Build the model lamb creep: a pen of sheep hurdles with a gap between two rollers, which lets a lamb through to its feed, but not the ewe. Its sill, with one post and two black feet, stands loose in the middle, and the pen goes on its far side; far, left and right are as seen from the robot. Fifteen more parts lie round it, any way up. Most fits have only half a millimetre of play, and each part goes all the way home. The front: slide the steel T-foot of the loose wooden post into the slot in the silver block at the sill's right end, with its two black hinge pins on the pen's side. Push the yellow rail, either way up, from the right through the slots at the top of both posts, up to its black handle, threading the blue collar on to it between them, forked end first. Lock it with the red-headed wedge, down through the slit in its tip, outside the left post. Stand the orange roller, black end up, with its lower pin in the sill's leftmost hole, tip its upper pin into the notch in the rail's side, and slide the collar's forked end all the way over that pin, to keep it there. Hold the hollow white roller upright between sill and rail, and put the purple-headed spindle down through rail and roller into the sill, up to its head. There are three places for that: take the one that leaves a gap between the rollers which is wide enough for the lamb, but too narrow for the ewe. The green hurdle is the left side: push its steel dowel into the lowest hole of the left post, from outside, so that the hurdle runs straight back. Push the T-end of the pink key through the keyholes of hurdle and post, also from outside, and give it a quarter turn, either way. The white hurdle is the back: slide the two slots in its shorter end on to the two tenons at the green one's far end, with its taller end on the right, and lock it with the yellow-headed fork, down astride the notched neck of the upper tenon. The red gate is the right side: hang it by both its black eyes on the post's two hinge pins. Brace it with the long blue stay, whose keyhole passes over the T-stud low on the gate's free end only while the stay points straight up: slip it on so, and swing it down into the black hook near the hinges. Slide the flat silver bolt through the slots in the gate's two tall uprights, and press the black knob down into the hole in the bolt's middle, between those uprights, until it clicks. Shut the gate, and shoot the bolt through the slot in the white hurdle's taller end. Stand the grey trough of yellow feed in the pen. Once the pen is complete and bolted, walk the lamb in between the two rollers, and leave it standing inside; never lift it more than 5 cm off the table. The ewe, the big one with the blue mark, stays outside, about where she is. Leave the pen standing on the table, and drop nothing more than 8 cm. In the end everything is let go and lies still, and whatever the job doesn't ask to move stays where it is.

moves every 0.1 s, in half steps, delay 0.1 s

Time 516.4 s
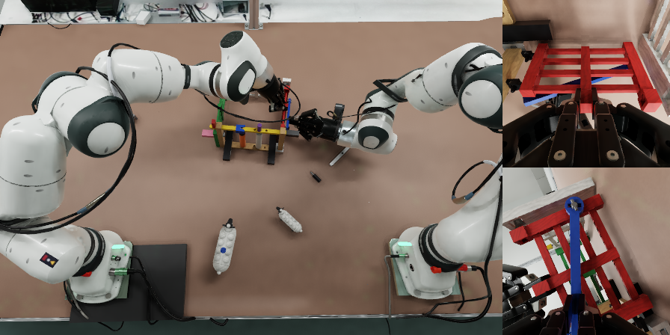C570 R530741384408515535499591458015e621618332 L527735393548587495513499599015e413629326

R498498496502500500505 L504502496
R488490494 L504502496
R484484492 L504502496
R486482494 L504502496
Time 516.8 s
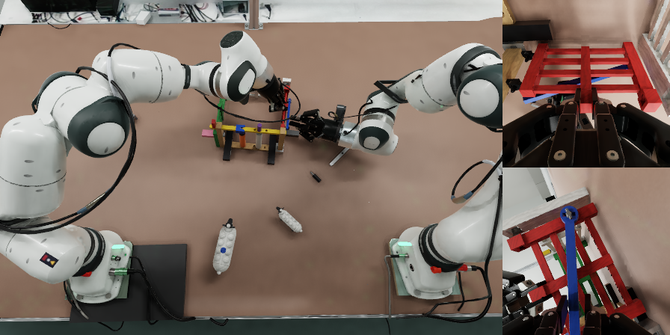C570 R532743385408516536499591458023e621619333 L527735393548587495513499599015e413629326

R488484496 L504502496
R494486498 L504502496
R500490500 L504502496
R502492500 L504502496
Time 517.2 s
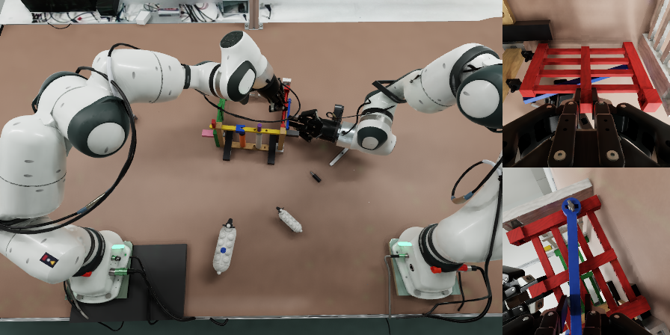C570 R530741384408515535499591459023e621619333 L527735393548587495513499599015e413629326

R504494500 L504502496
R504496500 L504502496
R514494494 L504502496
R524494490 L504502496
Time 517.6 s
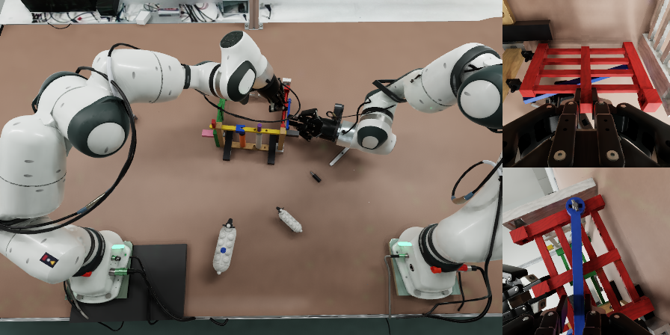C570 R529740384408514536499591460023e621618332 L527735393548587495513499599015e413629326

R542490482 L504502496
R560486477500498498500 L504502496
R578482473514496486500 L504502496
R592480467526492472500 L504502496
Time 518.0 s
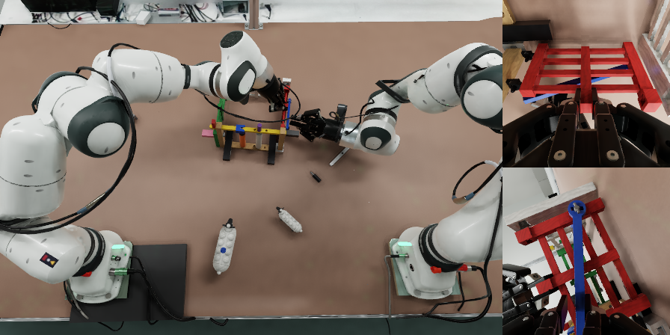C570 R533740384408515536500592460023e622616330 L527735393548587495513499599015e413629326

R588484467540486458500 L512502496500510500490
R580488467548480448500 L520502494500520500490
R568492469553474440510 L530500490500532500490
R560498471555470437510 L536500492498538500490
